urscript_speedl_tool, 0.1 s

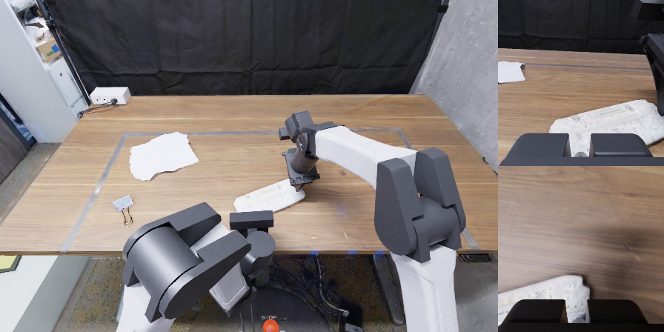R 137 604 484, -5 92 40, 99 -1 16, 0. L 2 615 392, -5 11 99, 100 -4 5, 0. Camera 633, -1 72 69, 100 1 0

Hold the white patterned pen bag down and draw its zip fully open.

speedl(in_tool([-0.003, -0.002, 0.027, 0.00, 0.00, 0.00]), a=5) # right
rq_move(248) # right
speedl(in_tool([-0.021, -0.001, 0.006, -0.03, -0.01, 0.02]), a=5) # left
rq_move(248) # left
